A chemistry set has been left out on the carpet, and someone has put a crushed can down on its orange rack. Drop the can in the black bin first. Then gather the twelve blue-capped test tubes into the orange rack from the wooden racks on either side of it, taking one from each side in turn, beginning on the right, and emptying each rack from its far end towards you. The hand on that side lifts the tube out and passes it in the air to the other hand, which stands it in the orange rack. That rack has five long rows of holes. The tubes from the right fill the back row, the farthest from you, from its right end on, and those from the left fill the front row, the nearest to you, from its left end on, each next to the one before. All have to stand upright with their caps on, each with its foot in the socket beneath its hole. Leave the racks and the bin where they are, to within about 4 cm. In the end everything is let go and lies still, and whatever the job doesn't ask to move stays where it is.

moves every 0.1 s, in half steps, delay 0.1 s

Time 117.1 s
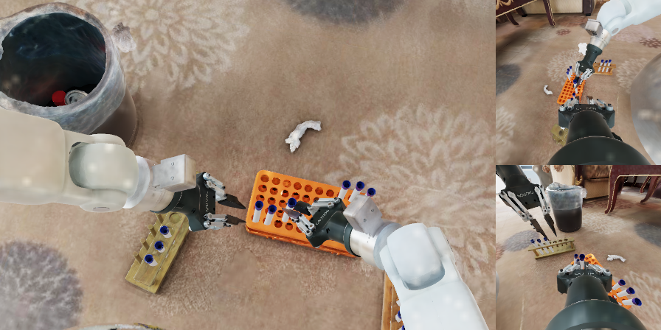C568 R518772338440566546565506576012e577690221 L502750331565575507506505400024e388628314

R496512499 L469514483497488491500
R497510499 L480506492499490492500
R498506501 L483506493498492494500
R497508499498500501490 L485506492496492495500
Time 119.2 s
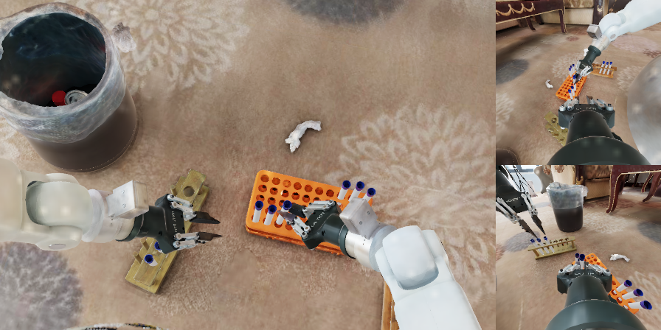C568 R516776338438564545564508576012e575691223 L492754326572568514517502402024e380630306

R501512502500500506490
R501520502
R494524502499502496490
R492528501497500491490
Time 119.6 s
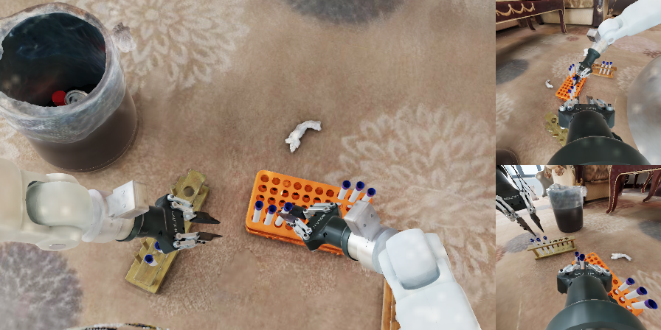C568 R516779338437563546564510576012e574691224 L492754326572568514517502402024e380630306

R489528499496500489490
R494526500499500490490
R494516500500500494490e506496511
R496514499e508496512
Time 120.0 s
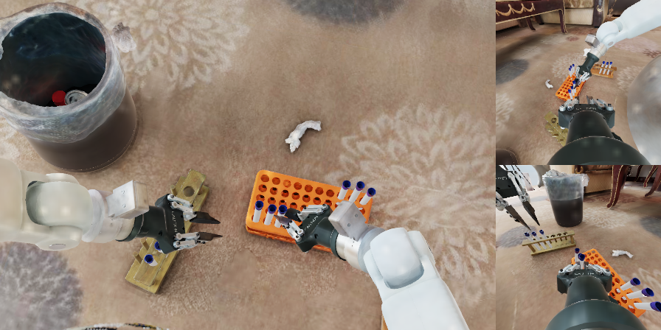C568 R514784338442568545565506576012e572691226 L492754326572568514517502402024e380630306

R502514499499498496490
R501518497
R498512501499500498490
R497512499
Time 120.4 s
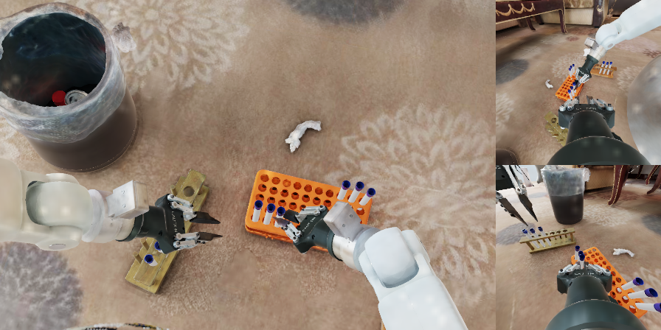C568 R514787338443569544565505576012e573691228 L492754326572568514517502402024e380630306

R500514500
R502512499
R502506499
hold
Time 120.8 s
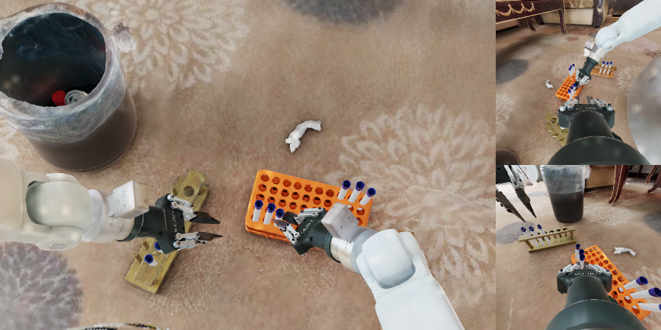C568 R514789338443570544565505576012e572691228 L492754326572568514517502402024e380630306

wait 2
R500500500500500500514
R500500500500500500514
R502500499500500500512
hold
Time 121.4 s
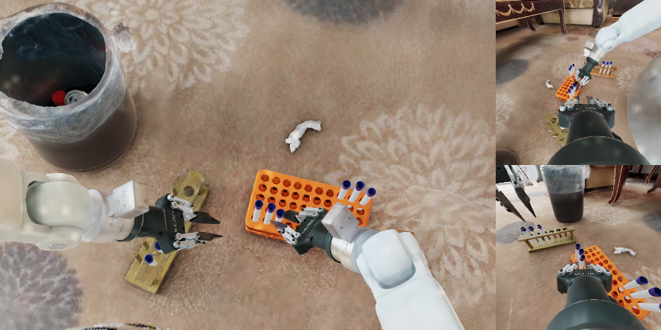C568 R514789338443569544565505576022e572691228 L492754326572568514517502402024e380630306

R510486492
R520474485
R540448468498494494500
R552428455496486489500e578468461
